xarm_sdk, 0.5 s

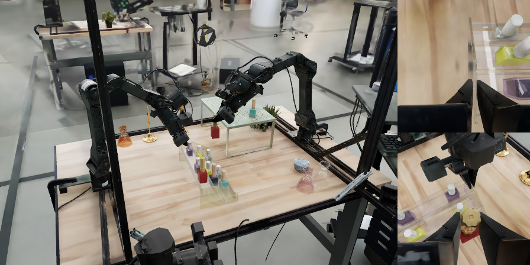R -14 0 221, 39 59 -71, 83 -55 -1, 17. L 69 98 84, -5 -49 -87, -100 8 1, 4. Camera -1062 483 789, 82 -32 -48, -37 -93 0
right.set_servo_cartesian([-14.2, 0.0, 221.0, -179.4, -44.7, 55.9])
right.set_gripper_position(176)
left.set_servo_cartesian([68.8, 98.1, 84.0, 179.1, -29.7, -94.3])
left.set_gripper_position(39)

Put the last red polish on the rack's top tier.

right.set_servo_cartesian([-53.9, 49.5, 187.3, -179.3, -45.2, 60.6])
right.set_gripper_position(0)
left.set_servo_cartesian([68.8, 98.1, 84.0, 179.2, -29.8, -94.4])
left.set_gripper_position(0)
